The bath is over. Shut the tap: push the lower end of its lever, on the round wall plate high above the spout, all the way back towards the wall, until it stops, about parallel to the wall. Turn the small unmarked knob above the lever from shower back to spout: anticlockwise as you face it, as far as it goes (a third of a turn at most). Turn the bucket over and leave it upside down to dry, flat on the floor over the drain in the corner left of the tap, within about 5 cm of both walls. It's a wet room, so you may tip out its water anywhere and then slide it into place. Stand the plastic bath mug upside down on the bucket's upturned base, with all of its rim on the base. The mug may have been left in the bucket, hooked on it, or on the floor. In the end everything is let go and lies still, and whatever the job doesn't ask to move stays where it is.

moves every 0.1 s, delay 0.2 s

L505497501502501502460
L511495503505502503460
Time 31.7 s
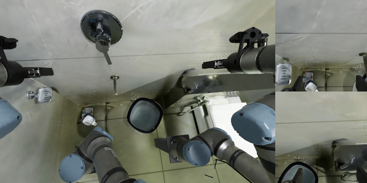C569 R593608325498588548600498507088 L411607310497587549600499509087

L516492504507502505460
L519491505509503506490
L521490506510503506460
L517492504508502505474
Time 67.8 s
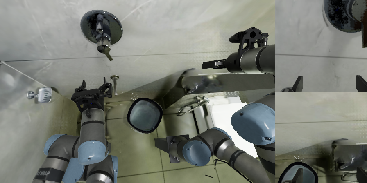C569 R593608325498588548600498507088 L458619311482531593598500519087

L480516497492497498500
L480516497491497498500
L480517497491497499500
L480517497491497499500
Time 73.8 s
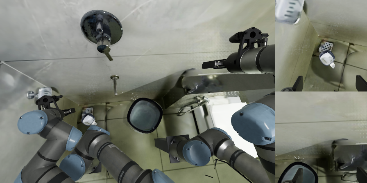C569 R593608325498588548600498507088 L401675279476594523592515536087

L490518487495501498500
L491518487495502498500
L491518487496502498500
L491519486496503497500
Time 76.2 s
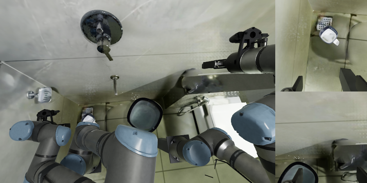C569 R593608325498588548600498507088 L389701261491599507598508520087

L494519487497504497500
L494518488497504497500
L495516489497504497500
L495515490498504498500
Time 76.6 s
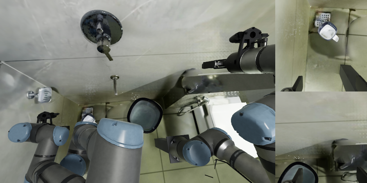C569 R593608325498588548600498507088 L387705257494600505598505516087

L496514490498503498500
L496513491498503498500
L497511492498502498500
L497510493498502498500
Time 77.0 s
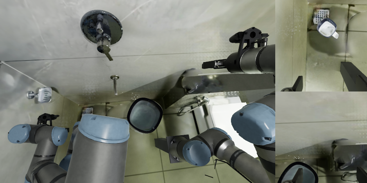C569 R593608325498588548600498507088 L385709255496600503599504513087

L497509493
L498509494499502499500
L498508494
L498507495499502499500
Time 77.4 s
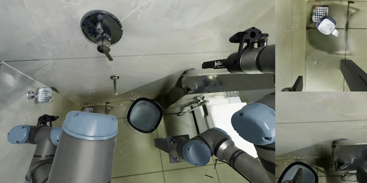C569 R593608325498588548600498507088 L384711254497600502599503512087

L499507496
L499506496
L499506496499501499500
L499505497
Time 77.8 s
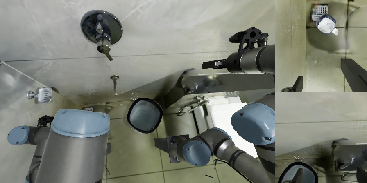C569 R593608325498588548600498507088 L384712252498600501599502511087

L499505497
L499504497499501499500
L500504497
L500504497
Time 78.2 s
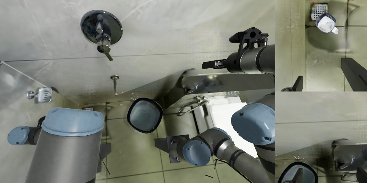C569 R593608325498588548600498507088 L383713252498600501599502510087

L499504497
L499504497499501499500
L499504497
L500504498
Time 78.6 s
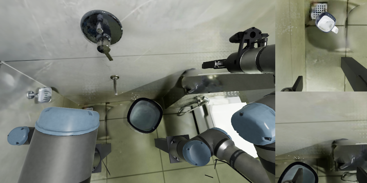C569 R593608325498588548600498507088 L383714251499600500600501510087

L499504498
L499503498
L499502498
L500502499
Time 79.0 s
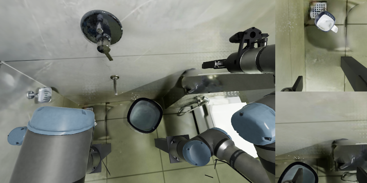C569 R593608325498588548600498507088 L383715251499600500600501509087

hold
hold
hold
hold
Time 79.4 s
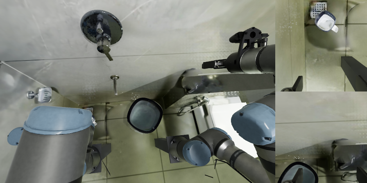C569 R593608325498588548600498507088 L383715250499600500600501509087

R495503498499500500479
R490506497499500500479
R486510495498499501479
R483512494
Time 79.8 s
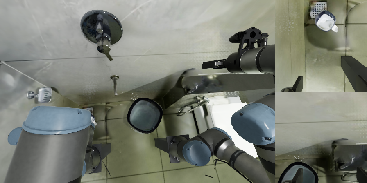C569 R592608325498588548600499507088 L383716250499600500600501509087

R481513494498499501491
R481513494
R480513494498499501500
R481513494
